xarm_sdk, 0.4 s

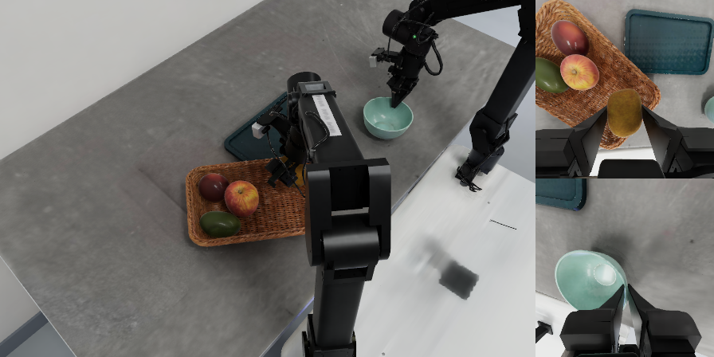R 242 -316 50, -5 23 -97, 17 -96 -23, 5. L 276 65 119, 23 -8 -97, 2 -100 8, 53. Camera -29 486 814, 38 -44 -81, -75 -66 0
right.set_servo_cartesian([241.6, -315.6, 50.0, -166.4, 0.5, 10.4])
right.set_gripper_position(49)
left.set_servo_cartesian([275.8, 65.3, 118.9, 175.2, -13.1, 2.1])
left.set_gripper_position(516)

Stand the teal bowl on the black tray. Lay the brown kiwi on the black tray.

right.set_servo_cartesian([246.3, -311.0, 83.9, -166.1, 0.2, 10.7])
right.set_gripper_position(0)
left.set_servo_cartesian([275.7, 65.4, 118.8, 175.3, -13.2, 2.1])
left.set_gripper_position(120)
